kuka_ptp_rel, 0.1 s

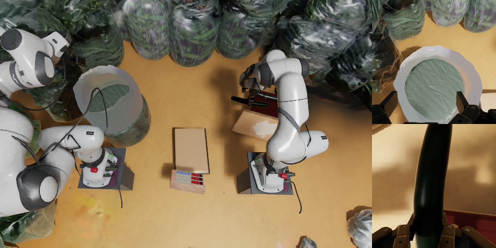R joints 13 59 -12 -105 21 148 -91, 532 -491 331, -21 -1 -98, 95 -25 -20, 39. L joints 5 -63 7 -161 1 127 7, 354 532 907, 50 -1 -87, 1 -100 2, 88. Camera -299 -1 1665, 43 0 -90, 3 -100 2

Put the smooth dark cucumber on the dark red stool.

R: PTP_REL {A1 -2.11, A2 1.35, A3 -1.93, A4 2.54, A5 2.16, A6 -1.67, A7 -4.19}
R: GRIP(0.0)
